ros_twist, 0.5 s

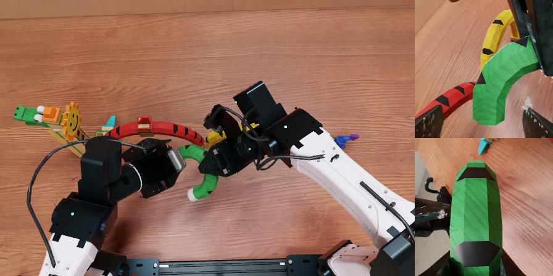R 214 29 193, -15 73 -66, 49 -53 -69, 28. L 235 101 206, 54 -65 -54, -84 -45 -30, 60. Camera 19 24 908, 34 1 -94, -2 -100 -1

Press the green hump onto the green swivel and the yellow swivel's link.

right_twist: {linear: {x: 0.002, y: -0.001, z: 0.007}, angular: {x: 0.01, y: -0.02, z: 0.00}}
right_gripper: {position: 0.000}
left_twist: {linear: {x: -0.035, y: 0.101, z: 0.069}, angular: {x: 0.03, y: 0.03, z: 0.01}}
left_gripper: {position: 0.092}
